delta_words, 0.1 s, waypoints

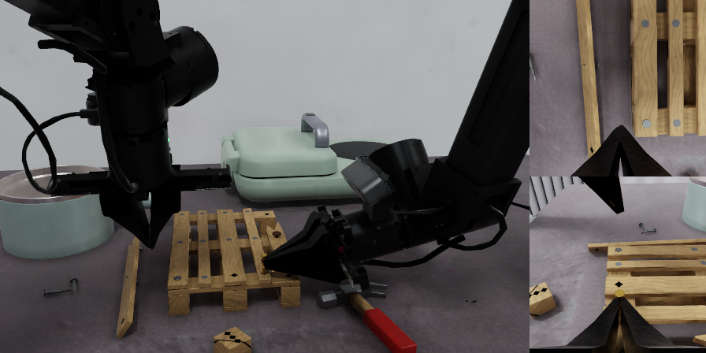R 9 265 515, -96 25 -12, -12 1 99, 2. L -121 226 495, -4 94 34, 99 0 12, 0. Camera 315, 0 30 95, 100 0 0

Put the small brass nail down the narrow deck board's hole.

R near 1 tipaway 0 open 13 L right 4 tipaway 1 cw 3 tipright 1
